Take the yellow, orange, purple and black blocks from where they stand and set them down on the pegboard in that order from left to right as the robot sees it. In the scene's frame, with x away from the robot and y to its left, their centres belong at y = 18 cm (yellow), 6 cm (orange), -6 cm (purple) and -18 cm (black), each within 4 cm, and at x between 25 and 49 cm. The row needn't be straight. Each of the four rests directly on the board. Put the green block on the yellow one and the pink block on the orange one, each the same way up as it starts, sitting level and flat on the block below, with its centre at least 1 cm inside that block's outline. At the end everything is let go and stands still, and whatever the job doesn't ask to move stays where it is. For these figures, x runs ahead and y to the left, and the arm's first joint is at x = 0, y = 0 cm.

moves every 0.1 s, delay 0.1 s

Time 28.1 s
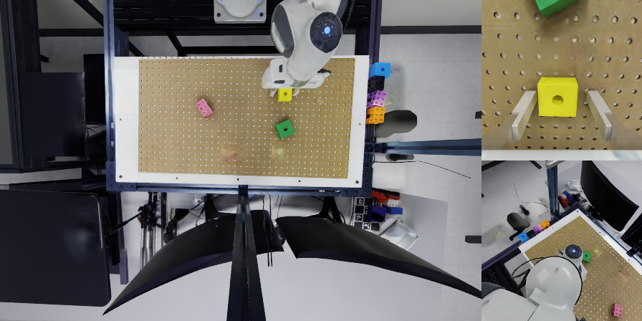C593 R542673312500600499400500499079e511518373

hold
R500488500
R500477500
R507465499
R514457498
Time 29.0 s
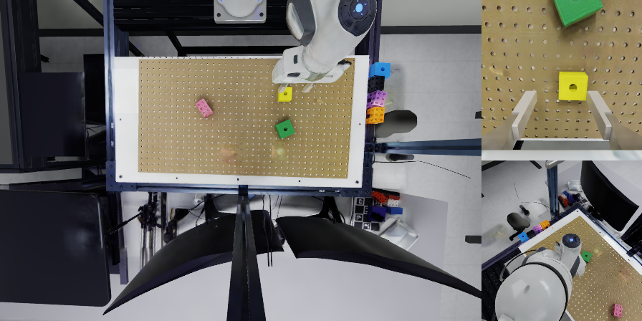C593 R554656310501600499400501499079e510514383

R595493474501504500500
R596503471502504501500
R595512468502504502500
R594517464502504503500
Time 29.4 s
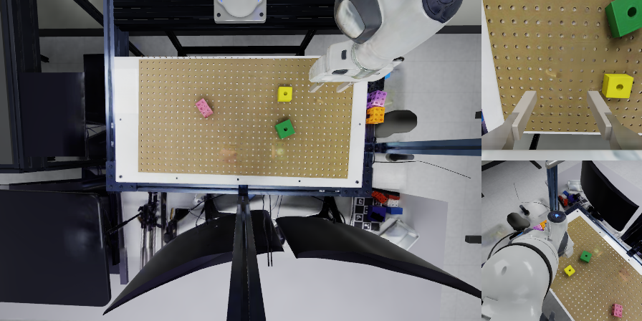C593 R582649307503600499400503500079e517517379

R594521462502504503500
R595523461501504503500
R595526461501504503500
R594528460500504503500
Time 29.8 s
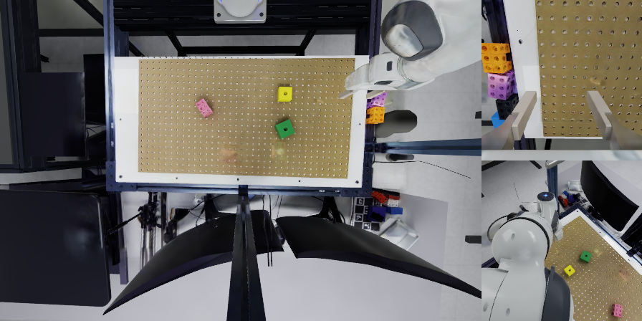C593 R609651301503600500400503501079e530527369

R587532462500505503500
R580536462499505503500
R558539465499505503500
R540540468498504503500
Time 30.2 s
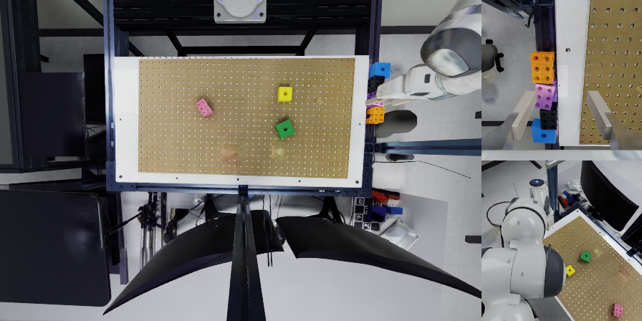C593 R633655296503600502400503502079e543542361

R519533473498504503500
R506524477498504503500
R499516480498504504500
R496510483498504504500
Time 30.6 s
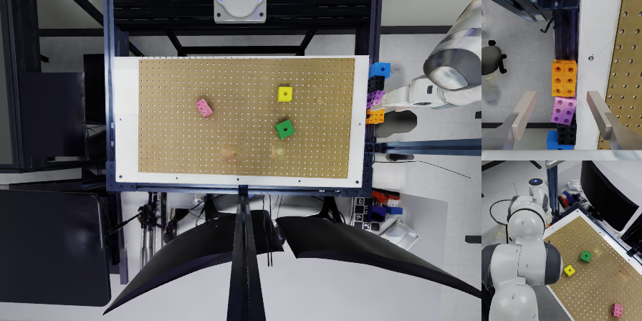C593 R639661293503600502400503502079e548551358

R496509484498504504500
R496511485498504503500
R498512488498503502500
R499511491
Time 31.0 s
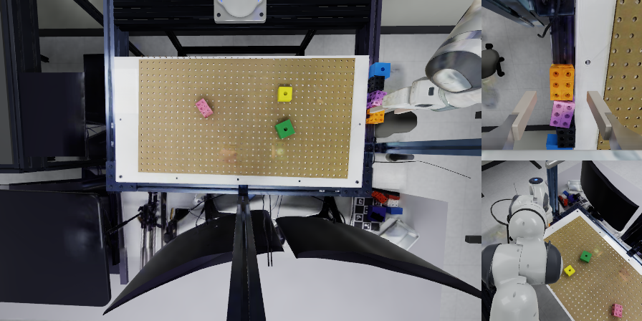C593 R638662291500600500400500504079e549553357

R500507494
R501501497
R501497499
R501495501
